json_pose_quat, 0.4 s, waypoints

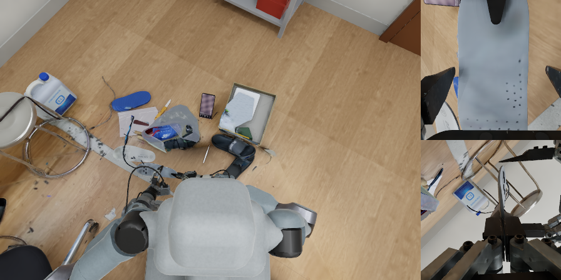R 248 194 234, 22 96 -16, -70 27 66, 2. L 252 246 227, 72 -18 -67, -68 3 -74, 91. Camera 33 6 1496, 30 0 -95, 3 -100 1
{"right": {"position": [0.248, 0.194, 0.234], "rotation": [0.329, -0.231, 0.725, 0.559], "gripper": 0.002}, "left": {"position": [0.252, 0.246, 0.227], "rotation": [0.226, -0.610, 0.680, -0.338], "gripper": 0.091}}

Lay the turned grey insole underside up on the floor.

{"right": {"rotation": [0.330, -0.232, 0.725, 0.559], "gripper": 0.000}, "left": {"position": [0.259, 0.244, 0.227], "rotation": [0.228, -0.609, 0.679, -0.339], "gripper": 0.054}}
